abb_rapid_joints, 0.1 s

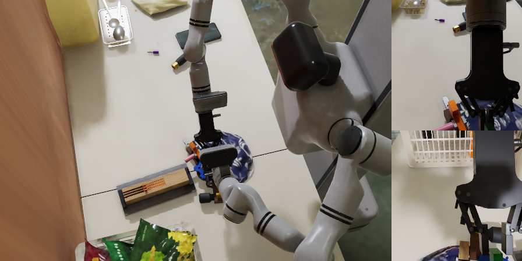R joints -119 -74 3 -89 -11 -17 71, 271 -13 102, 0 71 -71, 100 0 0, 6. L joints -35 -79 134 95 80 46 237, 271 23 133, 0 -71 -71, -100 0 0, 21. Camera 436 542 1385, -9 -44 -89, -98 21 0
T_ROB_R: MoveAbsJ [-119.3,-74.1,2.9,-89.4,-10.9,-17.2,70.9], vmax, fine, tool0;
T_ROB_R: g_MoveTo 5.7;
T_ROB_L: MoveAbsJ [-34.6,-79.4,133.9,95.5,80.5,45.9,236.8], vmax, fine, tool0;
T_ROB_L: g_MoveTo 20.6;

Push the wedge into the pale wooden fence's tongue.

T_ROB_R: g_MoveTo 0.0;
T_ROB_L: MoveAbsJ [-35.0,-80.5,134.5,94.9,81.4,45.3,236.4], vmax, fine, tool0;
T_ROB_L: g_MoveTo 20.7;
